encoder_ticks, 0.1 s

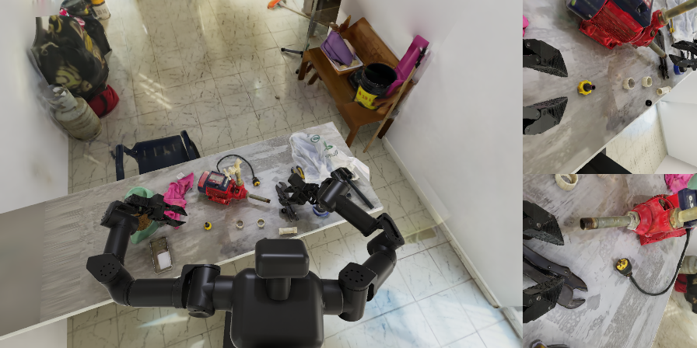R joints -54 -43 55 -108 -55 60 13, 497 -43 58, 30 57 -76, 87 -49 -3, 51. L joints 9 83 -4 -79 38 -20 -84, 346 420 102, 0 -71 -71, -100 0 0, 32. Camera -86 39 1337, 48 2 -88, 3 -100 -1
1437,1560,2677,819,1420,2733,2199,51,2152,2993,2007,1147,2484,1815,1094,32

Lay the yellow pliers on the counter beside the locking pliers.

1416,1628,2622,933,1378,2803,2104,38,2152,2993,2007,1147,2484,1815,1094,32
